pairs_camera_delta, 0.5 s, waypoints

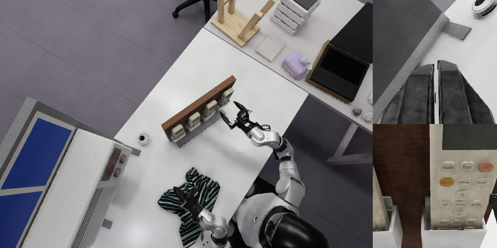R 176 -67 893, -58 -70 40, 80 -58 14, 68. L -45 267 879, -72 -59 37, 60 -26 76, 0. Camera 1089, 0 -23 -97

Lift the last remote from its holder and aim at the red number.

R: position x=+22 y=-16 z=-1 rotation rx=+2.1 ry=-1.2 rz=+0.2 grip=+1
